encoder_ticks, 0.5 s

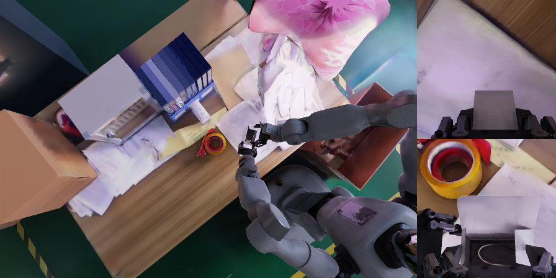R joints -133 -81 79 91 144 -29 22, 538 62 132, 30 27 -91, 62 -79 -3, 75. L joints 129 74 -38 -102 58 14 -5, 520 89 40, 35 -44 -83, 79 62 1, 48. Camera 563 300 1390, 7 -4 -100, -62 -79 -1
537,1131,2950,3081,3681,1719,2294,75,3521,2894,1612,882,2712,2203,1987,48

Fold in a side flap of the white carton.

529,1133,2963,3084,3673,1716,2326,38,3521,2894,1612,882,2712,2203,1987,43
